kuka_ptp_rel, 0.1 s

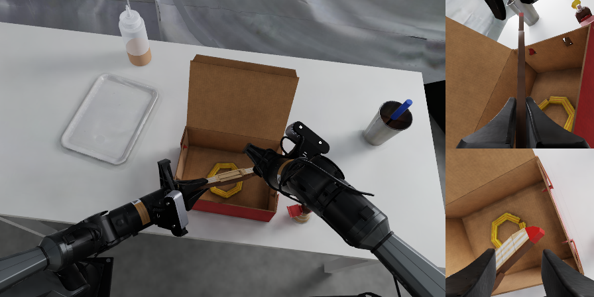R joints 37 83 -65 -11 55 78, 260 -77 208, 40 18 -90, -36 -87 -33, 38. L joints -44 67 -16 15 -28 31, 218 58 167, 62 -72 -31, -68 -31 -66, 7. Camera -2 14 851, 42 2 -91, 14 -99 5

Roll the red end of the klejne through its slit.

R: PTP_REL {A1 -0.03, A2 -0.11, A3 0.11, A4 0.02, A5 0.00, A6 -0.04}
R: GRIP(37.6)
L: PTP_REL {A1 -0.08, A2 -0.36, A3 0.34, A4 0.04, A5 0.32, A6 -3.07}
L: GRIP(0.0)
